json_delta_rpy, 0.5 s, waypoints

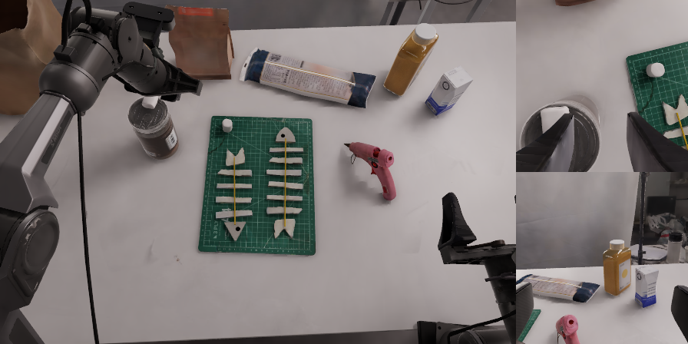R 186 -304 235, 100 1 -4, 0 -100 -8, 100. L 450 154 177, 33 -12 -94, -34 -94 0, 35. Camera 16 23 744, 42 -3 -91, -7 -100 0

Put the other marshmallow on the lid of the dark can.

{"left": {"position": {"x": 1.0, "y": -85.4, "z": -97.2}, "rotation": {"roll": 0.2, "pitch": 0.5, "yaw": -10.7}, "grip": 0.36}}
